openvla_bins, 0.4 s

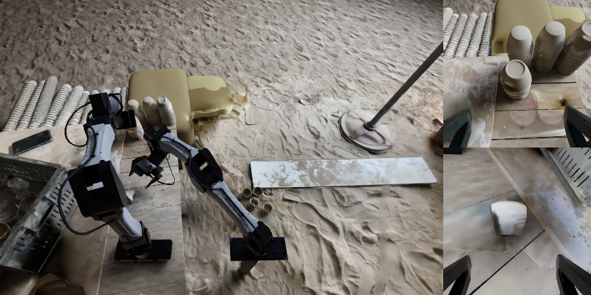R -339 135 971, -61 79 9, -79 -61 -4, 82. L -405 -117 947, -13 -22 97, 99 -11 10, 87. Camera 1427, 2 -57 -82

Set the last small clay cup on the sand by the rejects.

128 128 128 127 128 128 210 128 129 127 128 128 128 228
